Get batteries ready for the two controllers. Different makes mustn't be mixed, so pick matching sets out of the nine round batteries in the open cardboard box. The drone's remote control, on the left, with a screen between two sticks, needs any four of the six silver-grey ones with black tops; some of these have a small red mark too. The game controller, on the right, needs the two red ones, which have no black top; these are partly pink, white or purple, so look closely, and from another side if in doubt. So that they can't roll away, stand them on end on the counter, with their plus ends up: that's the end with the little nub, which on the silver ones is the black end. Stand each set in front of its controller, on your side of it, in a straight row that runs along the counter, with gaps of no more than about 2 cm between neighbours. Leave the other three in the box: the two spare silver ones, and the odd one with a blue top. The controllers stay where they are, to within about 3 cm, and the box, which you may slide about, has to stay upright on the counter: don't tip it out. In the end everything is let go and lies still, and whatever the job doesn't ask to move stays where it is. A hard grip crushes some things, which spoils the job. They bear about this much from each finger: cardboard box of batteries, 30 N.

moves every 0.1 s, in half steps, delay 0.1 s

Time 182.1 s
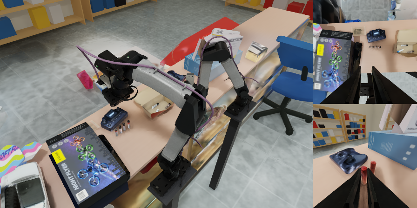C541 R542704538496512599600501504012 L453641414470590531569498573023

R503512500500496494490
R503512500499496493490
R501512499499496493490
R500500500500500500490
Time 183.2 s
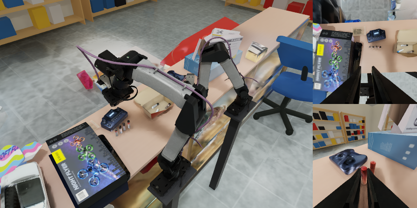C541 R543704538496510599600501503012 L453641414470590531569498573023

R499500496496494493490
R497502497496494496490
R497502497496494496490
R497502497496494496490
R497502497496494496490
R497502497496494496490
R497502497496494496490
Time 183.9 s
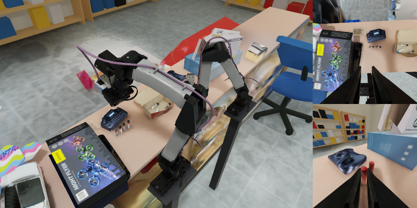C541 R543704538496510599600500504012 L453641414470590531569498573023

R497502497496496496490
R497502497
hold
hold
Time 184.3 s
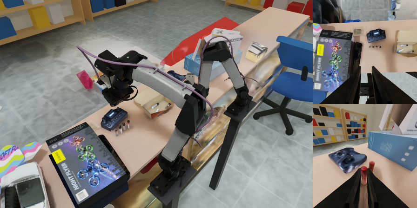C541 R543704538495512599600497505012 L453641414470590531569498573023

hold
hold
R497502500501500501514
R497502500501500501509
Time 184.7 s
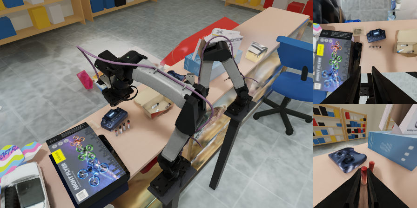C541 R543704538495512599600498505013 L453641414470590531569498573023

R499500501501500501507
R500500500
hold
hold
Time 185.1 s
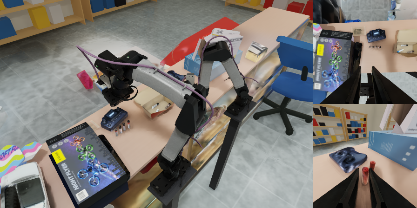C541 R543704538494513599600498506021 L453641414470590531569498573023

hold
R503492494
R504490484
R505482473
